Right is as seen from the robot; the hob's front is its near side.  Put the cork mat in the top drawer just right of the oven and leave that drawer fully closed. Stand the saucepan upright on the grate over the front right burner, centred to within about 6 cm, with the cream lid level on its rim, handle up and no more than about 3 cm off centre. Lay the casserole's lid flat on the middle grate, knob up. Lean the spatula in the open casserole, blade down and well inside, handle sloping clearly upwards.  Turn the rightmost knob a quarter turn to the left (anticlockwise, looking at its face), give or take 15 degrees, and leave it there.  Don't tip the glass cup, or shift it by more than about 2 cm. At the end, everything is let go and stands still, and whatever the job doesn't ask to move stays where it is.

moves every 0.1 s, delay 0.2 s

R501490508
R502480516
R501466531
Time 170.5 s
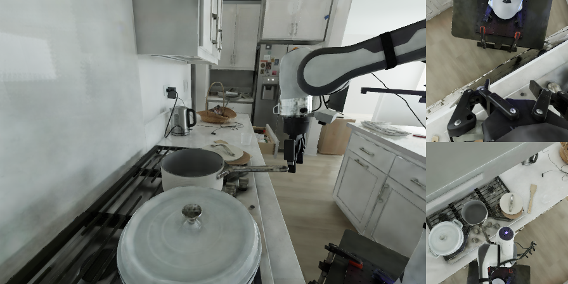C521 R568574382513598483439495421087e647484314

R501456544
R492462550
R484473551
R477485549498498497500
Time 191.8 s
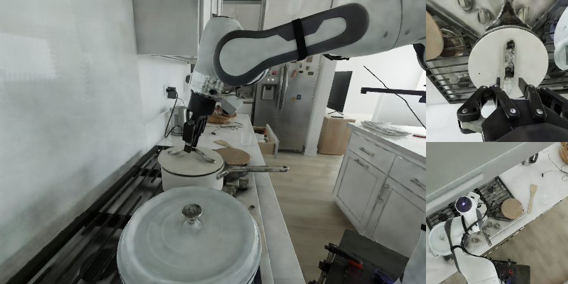C521 R483560384477597506472499404044e611487335

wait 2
R501505500
R501509500
R500513500
R500515501
R498512501
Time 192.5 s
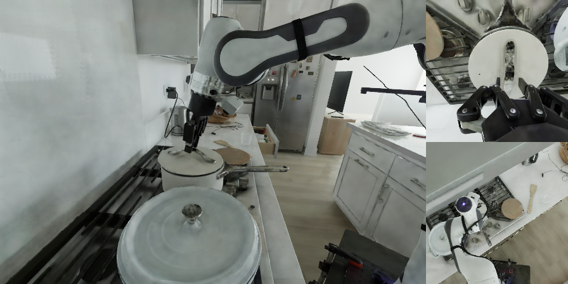C521 R484560384477597506472499404044e611487335

R496508502
R494505502501499502460
R493503503501499503460
R493503503501499503460
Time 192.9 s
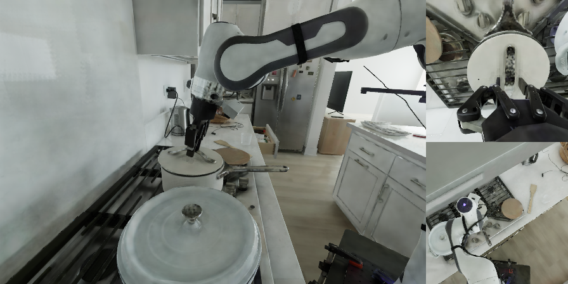C521 R485563384479598505472499404042e611487335

R493503503501500503469
R493503502501499503478
R493503502501499502479
R493503501501499502479
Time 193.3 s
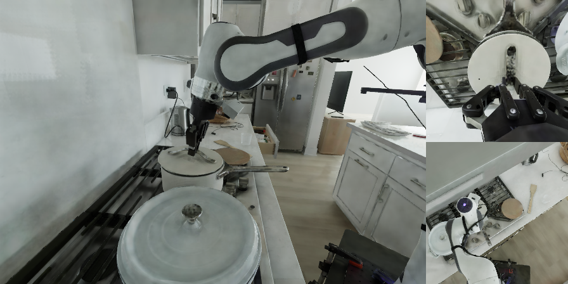C521 R485563384479598506472500404020e611487335

R493503501501499502479
R493503502
R493503502
R493503501
R493503501
R496503501
R498502501
R501502500
R503501500
R506501499
R508500499
R508500499
R507500500
R505503500
R503506500500499501490
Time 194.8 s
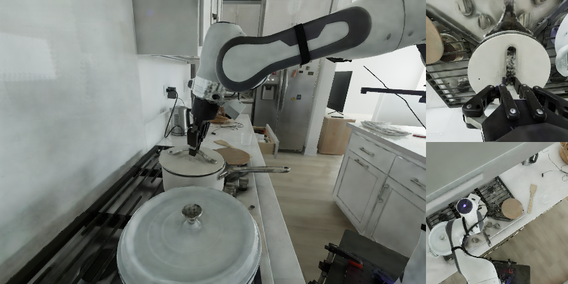C521 R486563384479597506472500404020e612487335

R503509500
R502511500500499499490
R502514500
R502517500499499498490
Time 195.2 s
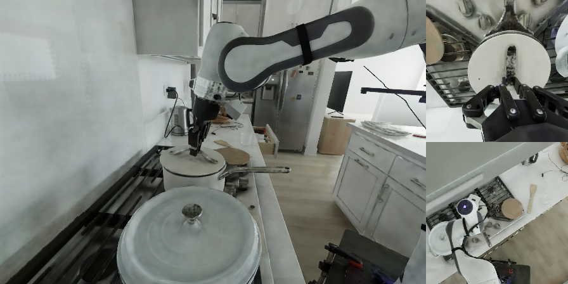C521 R487563384478597506472500404020e613486334

R502520500499499497490
R502522500499499496490
R502522500499499496490
R502522500499499496490
R499518500499499496490
R497514501499499496490
R497514501499499496524
R497514501499499496524
R497514501499499496524
R494511501499500498515
R493505501500500499506
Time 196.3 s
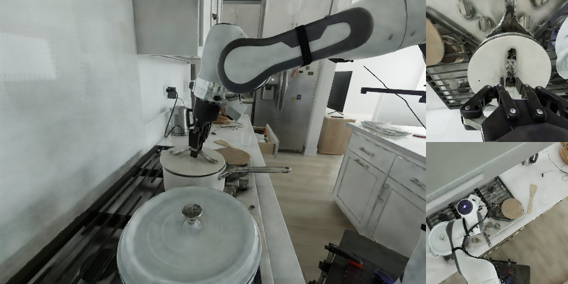C521 R488564384479598506472500404029e612486335

R493499501
R494499501
R494499501
R494499501
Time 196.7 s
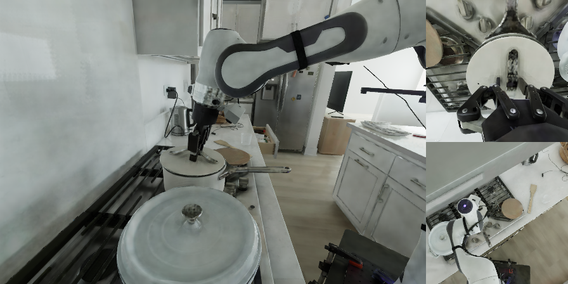C521 R488566384481598506473501404044e611487335

R494499500
R495499500
R497499499
R497493499
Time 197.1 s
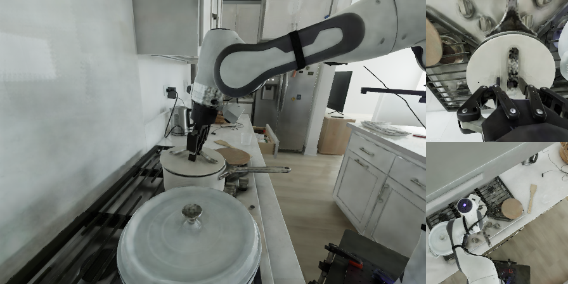C521 R487566384481598506473501404044e610487336

R497486499
R496479499
R496474499
R497480499
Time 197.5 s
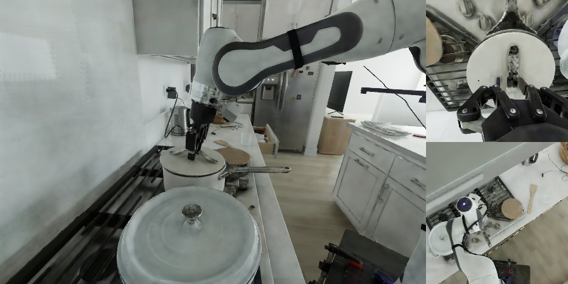C521 R486566384482598506473501404044e610487336

R498487498
R499494498
R499497498
R499497498
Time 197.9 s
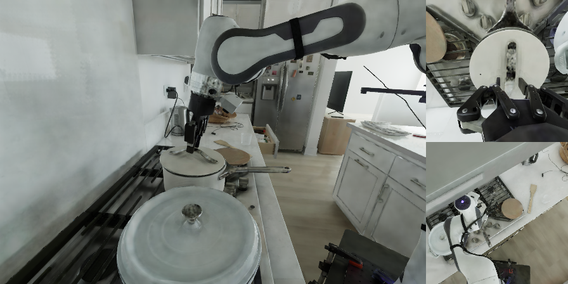C521 R485560384482598506473501404044e610487336

R499497498
R499496498
R500496498
R500496498
R500496498
R500496498
R500496498
R500497499
R500498499
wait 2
